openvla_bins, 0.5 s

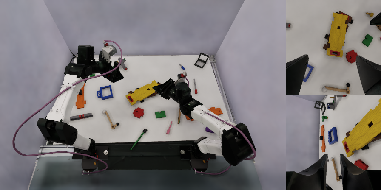R 79 -37 916, -55 -51 66, 53 40 75, 24. L -139 -123 842, 70 -18 69, 65 56 -51, 94. Camera 961, -1 -51 -86

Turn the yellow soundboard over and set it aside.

119 116 106 145 100 129 68 152 133 164 114 115 143 254
